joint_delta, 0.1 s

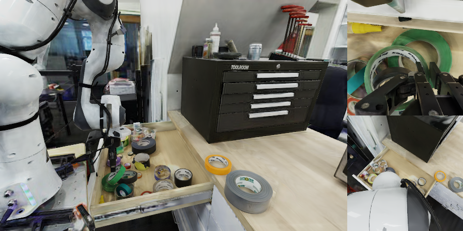R joints 32 34 -6 -153 -54 177 89, 237 168 -76, -10 -15 -98, 13 98 -16, 11. Camera 177 -537 448, 44 82 -36, 88 -47 2

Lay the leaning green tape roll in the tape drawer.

R341382663471615349307489
